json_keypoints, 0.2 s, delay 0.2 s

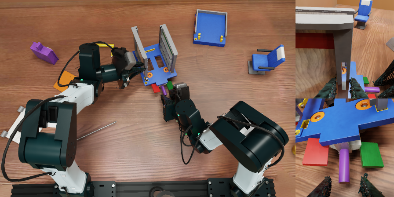R 323 -34 27, 78 38 -50, 29 -92 -26, 28. L 389 55 144, 30 -92 -26, -95 -31 1, 12. Camera 18 46 899, 33 -1 -95, -3 -100 0
{"right": {"points": [230.2, -80.2, 87.0, 316.3, -12.0, 33.1, 330.2, -56.3, 20.7]}, "left": {"points": [354.0, 164.7, 176.2, 374.3, 49.6, 144.6, 404.6, 59.4, 144.3]}}

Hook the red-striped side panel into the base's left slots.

{"right": {"points": [243.9, -75.5, 87.0, 331.2, -8.6, 34.5, 344.1, -47.7, 23.4]}, "left": {"points": [353.5, 164.7, 174.9, 379.6, 51.4, 143.5, 398.8, 57.6, 143.4]}}
